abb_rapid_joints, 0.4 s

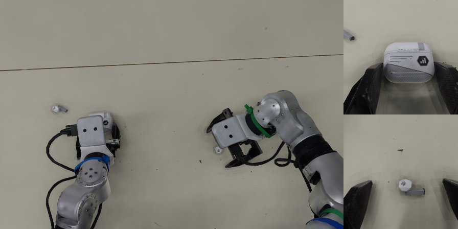R joints -59 -47 61 32 19 -13 78, 276 -92 18, -25 56 -79, 92 40 -1, 76. L joints -13 20 -7 -21 -44 54 33, 331 161 13, 79 4 -61, 4 -100 -1, 54. Camera 81 17 940, 28 -1 -96, -4 -100 0
T_ROB_R: MoveAbsJ [-58.7,-47.4,60.8,31.9,18.9,-13.3,77.6], vmax, fine, tool0;
T_ROB_R: g_MoveTo 76.2;
T_ROB_L: MoveAbsJ [-12.6,19.9,-7.0,-21.0,-43.6,54.2,32.6], vmax, fine, tool0;
T_ROB_L: g_MoveTo 53.6;

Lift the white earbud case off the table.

T_ROB_R: MoveAbsJ [-60.6,-51.0,60.1,25.4,20.7,-8.2,79.4], vmax, fine, tool0;
T_ROB_R: g_MoveTo 77.1;
T_ROB_L: MoveAbsJ [-12.6,20.0,-7.0,-21.0,-43.6,54.1,32.6], vmax, fine, tool0;
T_ROB_L: g_MoveTo 12.4;
